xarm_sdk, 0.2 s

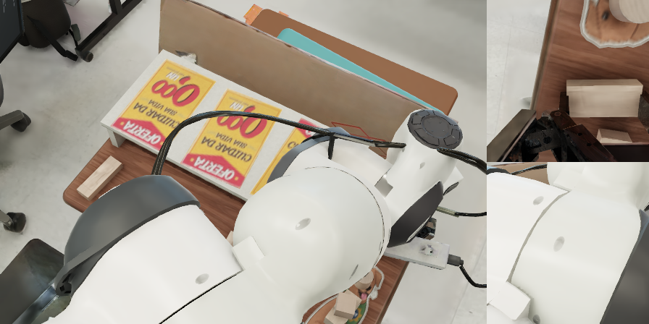R 643 -210 13, -1 0 -100, -30 95 0, 60. Camera 173 -236 962, 43 28 -86, 55 -83 0
arm.set_servo_cartesian([643.4, -209.5, 13.0, -180.0, -0.4, -162.3])
arm.set_gripper_position(580)

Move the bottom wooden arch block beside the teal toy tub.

arm.set_servo_cartesian([653.7, -211.1, 13.1, -180.0, 0.1, -161.6])
arm.set_gripper_position(259)
